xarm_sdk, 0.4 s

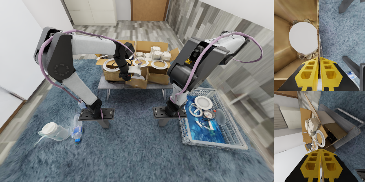R 215 -314 482, 72 39 -58, -51 -27 -82, 0. L 207 26 348, 5 -27 -96, -98 15 -9, 4. Camera -248 -3 799, 61 -3 -79, -3 -100 2
right.set_servo_cartesian([215.0, -313.9, 481.6, -125.4, 0.3, -62.0])
right.set_gripper_position(0)
left.set_servo_cartesian([207.4, 26.4, 347.9, -174.6, -14.8, -99.9])
left.set_gripper_position(35)

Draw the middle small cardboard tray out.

right.set_servo_cartesian([215.0, -313.9, 481.3, -125.4, 0.4, -62.0])
right.set_gripper_position(5)
left.set_servo_cartesian([195.0, 32.2, 349.4, -176.2, -14.5, -100.1])
left.set_gripper_position(249)
